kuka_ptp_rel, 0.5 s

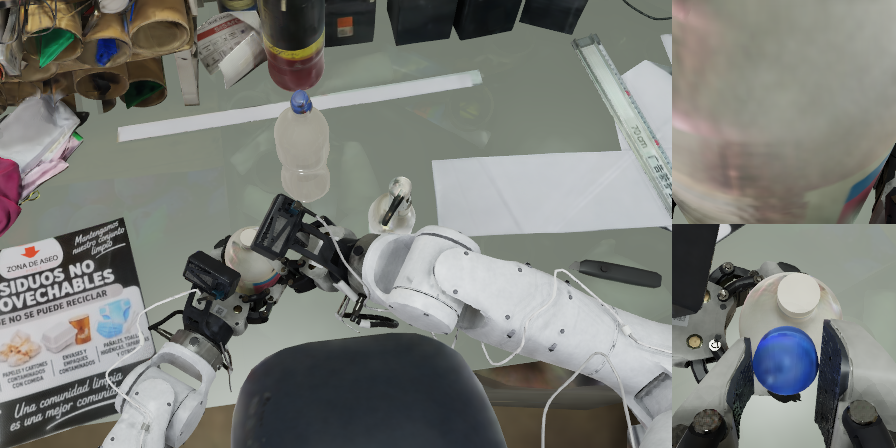R joints -27 -50 27 -114 -29 6 48, 451 31 241, 47 70 -54, 85 -52 6, 28. L joints 81 -72 -64 -92 74 -12 0, 490 59 104, 79 -60 -11, -61 -79 0, 87. Camera 60 10 1230, 38 -6 -92, -14 -99 0

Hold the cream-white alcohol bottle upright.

R: PTP_REL {A1 7.09, A2 -5.85, A3 -0.41, A4 3.15, A5 3.30, A6 8.14, A7 14.95}
R: GRIP(0.0)
L: PTP_REL {A1 -1.43, A2 -1.40, A3 1.85, A4 1.11, A5 0.86, A6 -0.68, A7 -0.01}
L: GRIP(46.2)
